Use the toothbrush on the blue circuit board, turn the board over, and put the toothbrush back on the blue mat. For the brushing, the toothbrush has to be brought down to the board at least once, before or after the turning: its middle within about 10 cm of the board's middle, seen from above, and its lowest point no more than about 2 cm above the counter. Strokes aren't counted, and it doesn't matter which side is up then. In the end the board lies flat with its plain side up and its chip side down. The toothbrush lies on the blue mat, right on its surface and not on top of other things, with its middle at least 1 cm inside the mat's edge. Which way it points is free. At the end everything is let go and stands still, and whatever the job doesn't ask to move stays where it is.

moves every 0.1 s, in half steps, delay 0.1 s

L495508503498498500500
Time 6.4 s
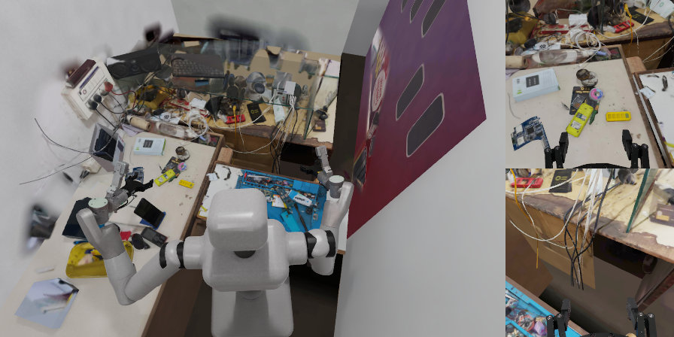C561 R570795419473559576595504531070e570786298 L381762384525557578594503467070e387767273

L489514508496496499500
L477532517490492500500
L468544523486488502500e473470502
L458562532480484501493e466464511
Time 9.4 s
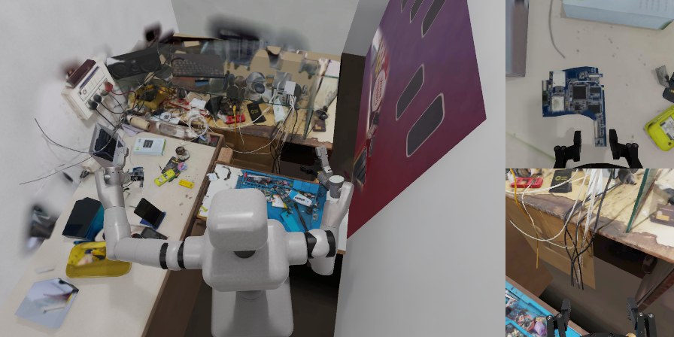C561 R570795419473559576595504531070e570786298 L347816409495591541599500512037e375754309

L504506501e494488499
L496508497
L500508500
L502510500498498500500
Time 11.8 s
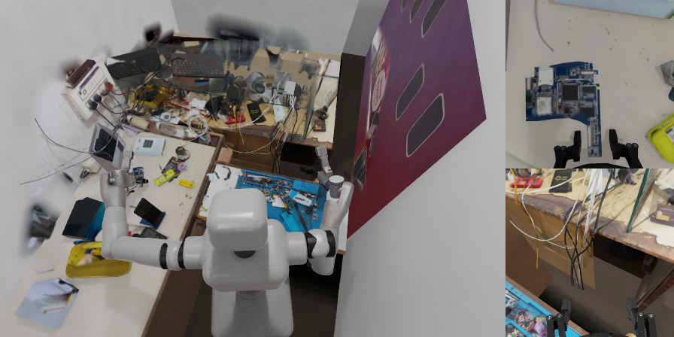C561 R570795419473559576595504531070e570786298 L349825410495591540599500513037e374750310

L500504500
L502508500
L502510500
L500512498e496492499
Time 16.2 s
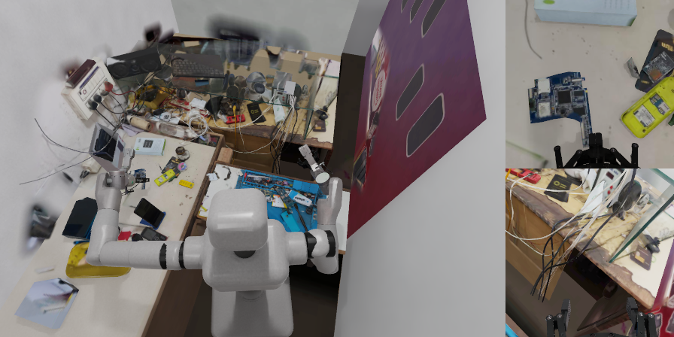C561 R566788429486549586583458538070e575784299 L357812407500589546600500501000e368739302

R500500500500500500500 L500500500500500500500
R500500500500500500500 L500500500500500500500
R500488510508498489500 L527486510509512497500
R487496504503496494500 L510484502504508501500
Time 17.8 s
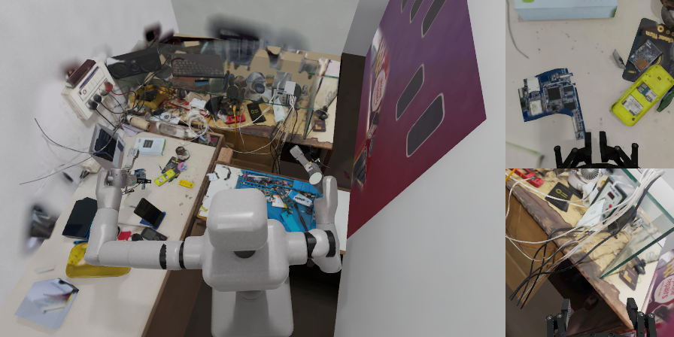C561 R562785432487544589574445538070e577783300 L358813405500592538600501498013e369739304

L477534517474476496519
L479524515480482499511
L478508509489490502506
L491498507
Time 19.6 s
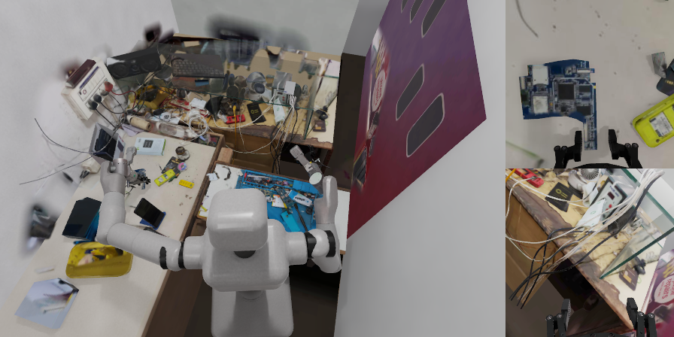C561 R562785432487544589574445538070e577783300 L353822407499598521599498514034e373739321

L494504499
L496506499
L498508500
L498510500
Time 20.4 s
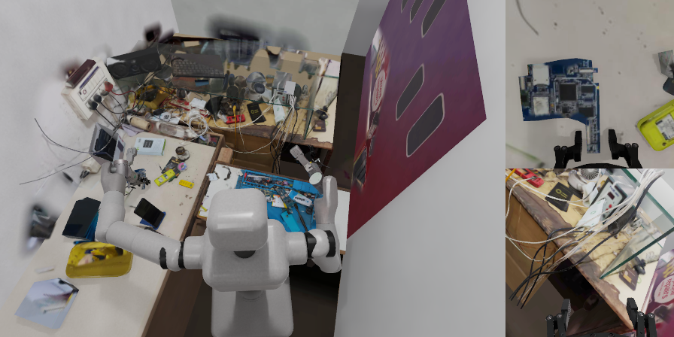C561 R562785432487544589574445538070e577783300 L352825407498598521599499514034e373737322

L500504500
L500506500
L500508500
L500510500
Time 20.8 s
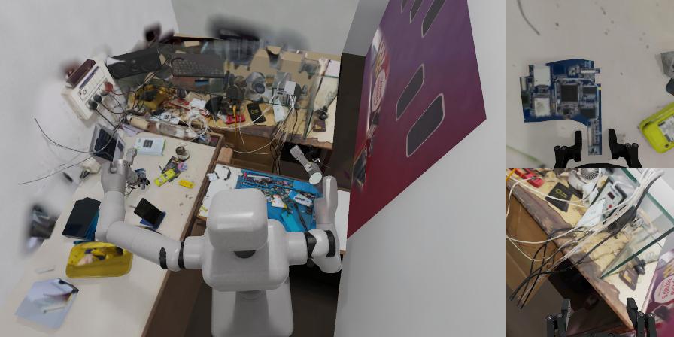C561 R562785432487544589574445538070e577783300 L352825407498598521599499514034e373736322

L500508500e501490508
L500500500
L500500500500500500500
hold
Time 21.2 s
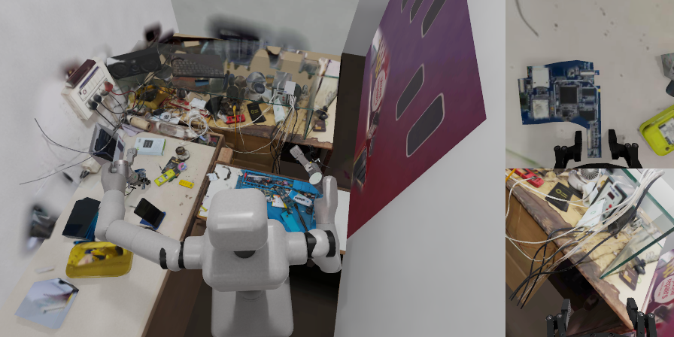C561 R562785432487544589574445538070e577783300 L352826408498598522599499514034e373735323

hold
hold
L498504500
L498504500
L500506498500500500491
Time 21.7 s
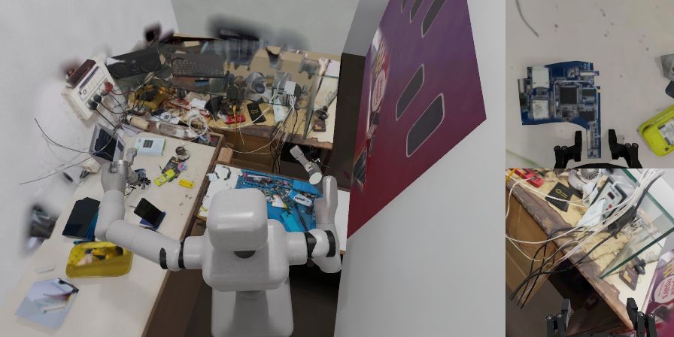C561 R562785432487544589574445538070e577783300 L352826408498597522599498515034e373735323

L500508498500500500491
L502508498500500500489
L501508496498500500493
L501508496
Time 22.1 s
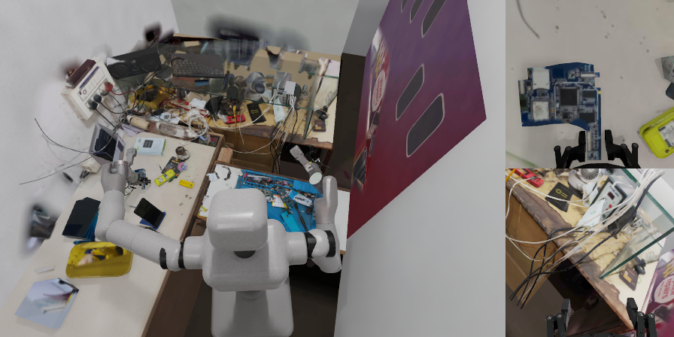C561 R562785432487544589574445538070e577783300 L352826408499597523599498515023e373735323

L499508496e499492504
L501506494e499492504
L501506494
L501506494
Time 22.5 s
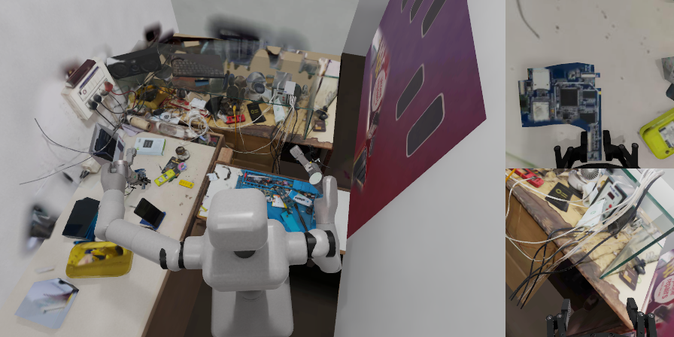C561 R562785432487544589574445538070e577783300 L352826408499597523599498515020e373734323

L501506494498502502480
L501506494498502502480
L499506494498500502483
L499506494498500500483
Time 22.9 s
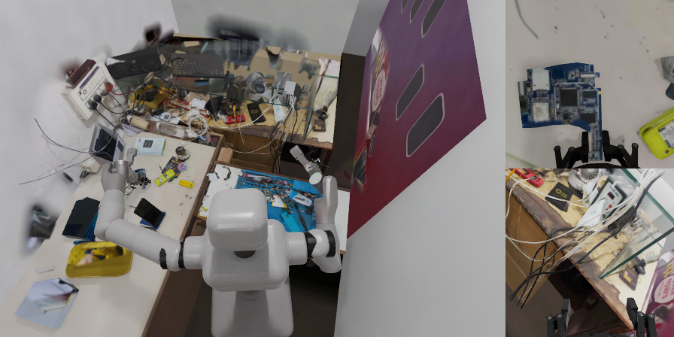C561 R562785432487544589574445538070e577783300 L352826408499597523599498515017e373734323

L499506494498500500483
L499506494
L501506494
L501506494
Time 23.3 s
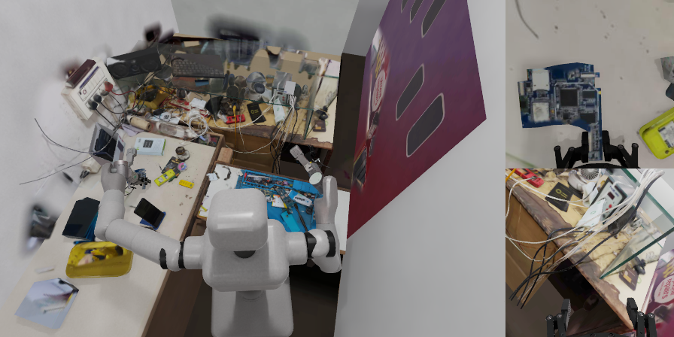C561 R562785432487544589574445538070e577783300 L352826408499597523599498515017e373734323

L499506494
L499506494
L501506494
L501506494
L499506494
R500500500500500500462 L499502494
R500500500500500500462 L501498494
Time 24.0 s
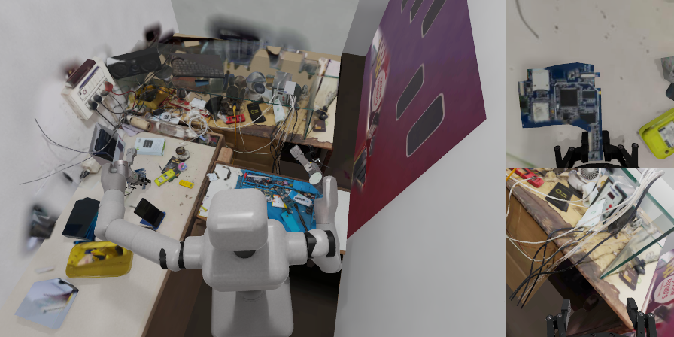C561 R562785432487544589574445538065e577783300 L352826408499597523599498515017e373734323

R494496501503496496473 L501480492
R487492504505494493491 L503462494
R470482509513490484500 L510442500504508501490
R455472513518486477500 L520434501508514501490
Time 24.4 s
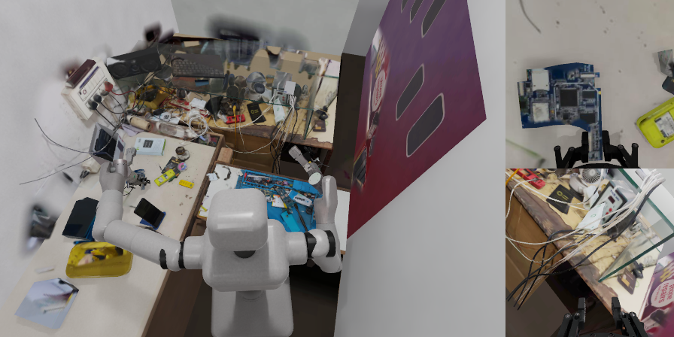C561 R561783433486542590571441538033e578783300 L353822406498598521599499514017e372732321

R433464513523478471500 L537434498512524502490
R421456513528472466500 L547438496513534504490
R408458507530470464500 L562448494516546503490
R403458500530468462500 L570458493518552503490
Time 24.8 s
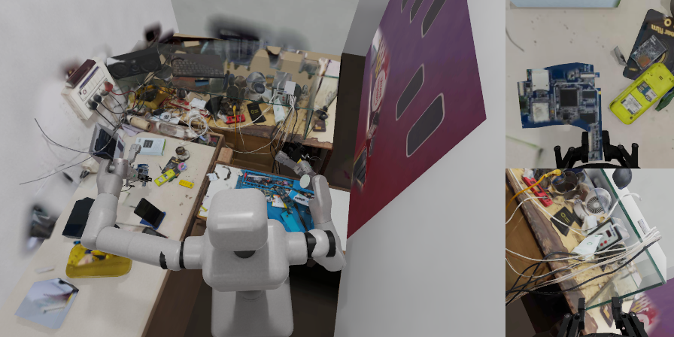C561 R547775436479528594549420535033e581782302 L361810406502596529600500493017e368727312

R392464489530466464500 L572464491517552505490
R391466484530464464500 L574464492517552505490
R387478472528462466500 L575464490518554503490
R388482466527464468500 L573466490518554503490
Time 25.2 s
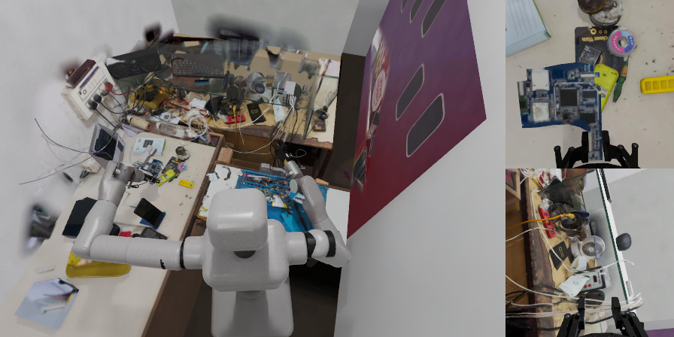C561 R522767432459514590514403521033e586779306 L378802404514591539587508451017e366723303

R388492455525462470500 L573476490517552505490
R387494447525460470500 L574484492519554505490
R395504438525462470500 L575492490518554503490
R395510432525460472500 L571500487516552503490
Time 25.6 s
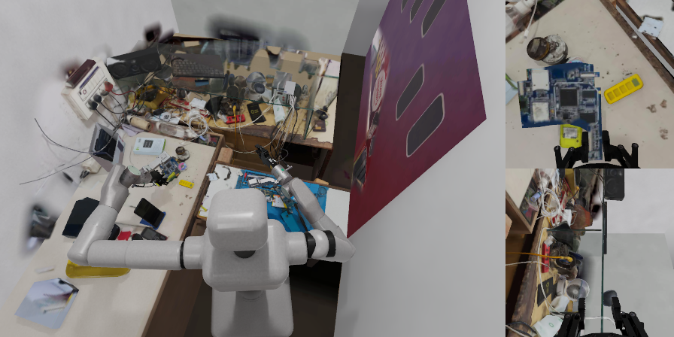C561 R502766423441509580491401505033e589777310 L391798403526586544565518426017e365722299

R401522423521460473500 L573504488517552505490
R410528420519460473500 L573504488517554505490
R417534414518460475500 L575496486515554505490
R425538413518460475500 L575488488515554505490
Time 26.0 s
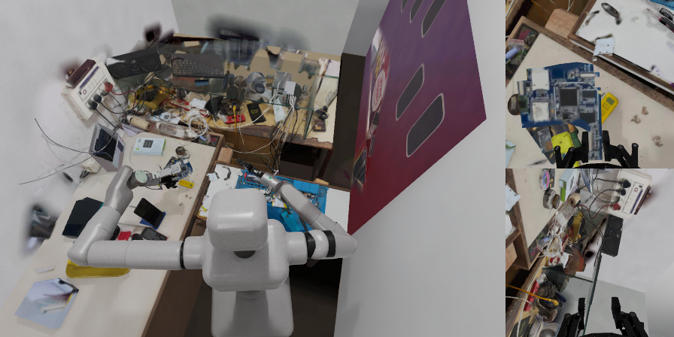C561 R482771407422512561473405484033e591774314 L406798401540582542531531410017e365722299

R429546415514462476500 L575482490518552503490
R434544422512466478500 L572480493518552503490
R434542443509474481500 L561482496515544505490
R433536463506478487500 L551482500514534502490
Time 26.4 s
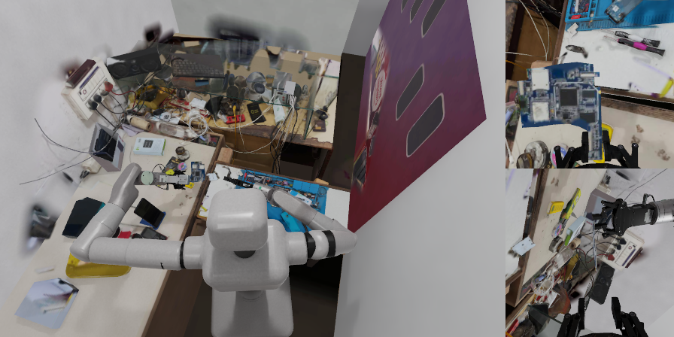C561 R468780390411521541463414466033e591774318 L421796398552579534495542410017e366723302

R437526488503486492500 L535486498508524501490
R444516505502494498500 L522490500506516501490
R460510508 L510492504504508501490
R473506506 L501494504
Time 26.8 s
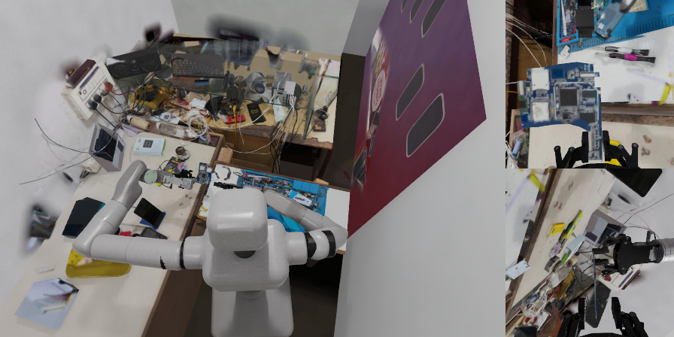C561 R456785388409524535462416460033e584776324 L427794398556578529480547414017e366724305

R487502506 L499494504
R493500503 L500496502
L500496502
hold
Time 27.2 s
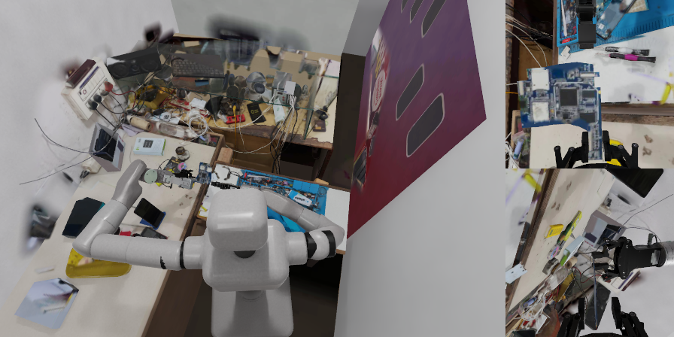C561 R454786389409524534463416460033e581777325 L427794398556577529480547414017e366724306

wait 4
R491502503
R481504507
R474506508
R474504510
R476504508
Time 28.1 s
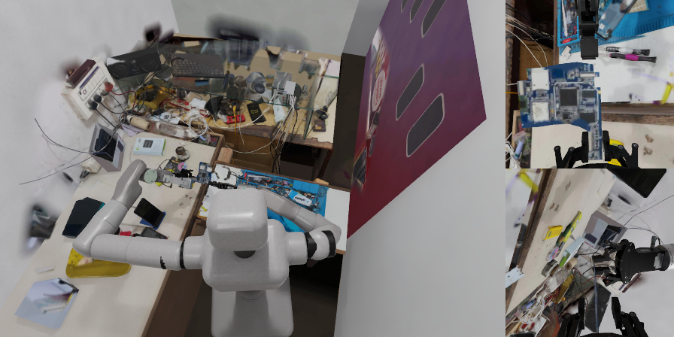C561 R450787390409524534463416460033e578778327 L427793398556577529480547414017e366724306

R481502507
R485502504
R491502505
R491502505
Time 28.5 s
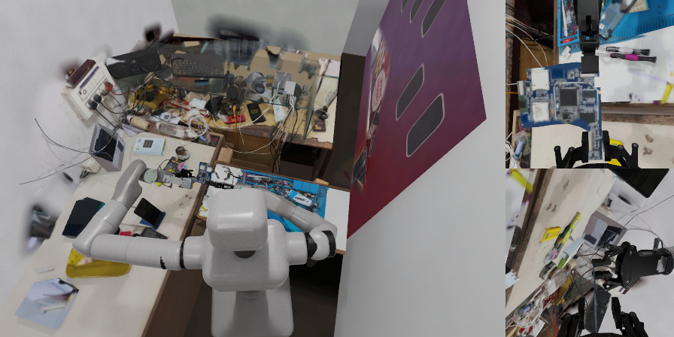C561 R447787391409524534463416460033e574778328 L427793398556577529480547414017e366724306

R489502504
R487502504
R489502502
R494500501500500500467
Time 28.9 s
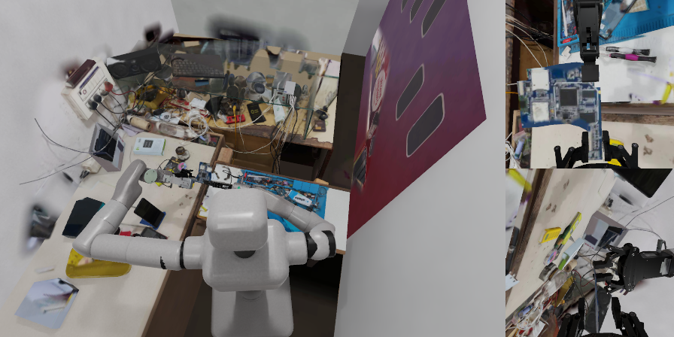C561 R445788392409524534462416460033e573779329 L427793398556577529480547414017e366724306

R498498500500500500467
R500498500500500500480
hold
hold
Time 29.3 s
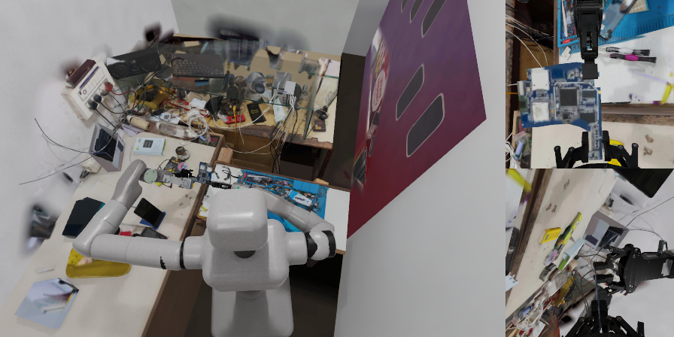C561 R444788392409525535462416460002e572779329 L427793398556577529480547414017e366724305

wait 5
L500500500500498500535
L500500500500500500535
L502500500500500500529
R502506502 L502500500500500500510
R502506502
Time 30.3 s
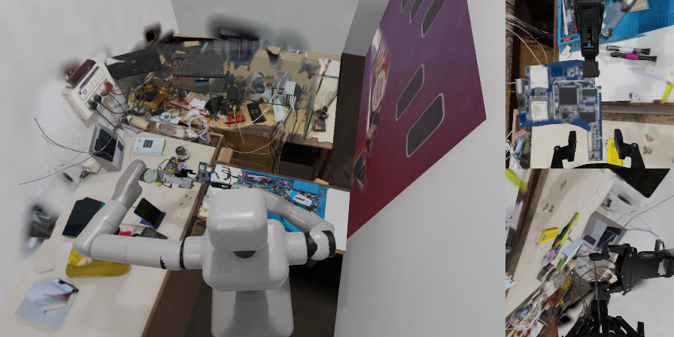C561 R444787392409524534463416460002e572779329 L427794398556578530480547414050e366724305

R502504502
hold
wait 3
R500500500485504506498
R500500500468508511498 L498500500500498502500
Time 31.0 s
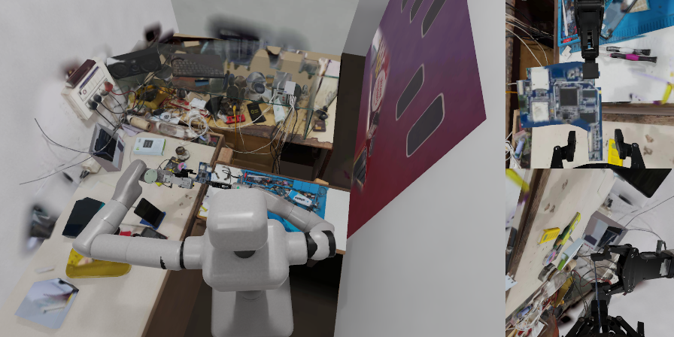C561 R444788392409524534463415462002e572779329 L427793398556577530480547414051e366724305

R500502500450514518498 L498500500501498504500
R498502498440518523498 L498498502
R498502498428520529498 L496498501501496504500
R498500498420522532498 L496498501501496506500
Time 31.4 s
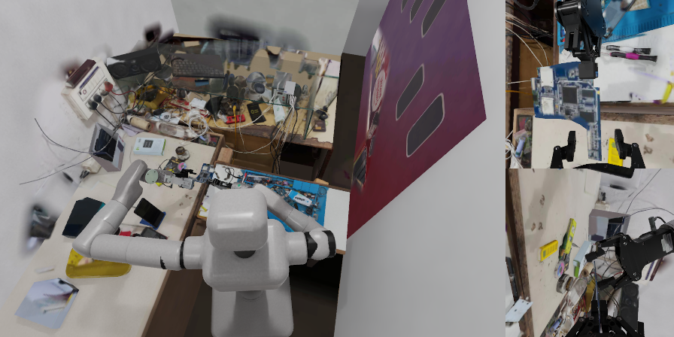C561 R444788392409525534474403501002e567782323 L427793398554578531480547414051e366724305

R500502500411526534498 L498498502503496507500
R496500497405526537498 L495498503503496509500
R497500495401526539498 L495498503503496509500
R496498497401528539498e452510458 L497498504503496507500
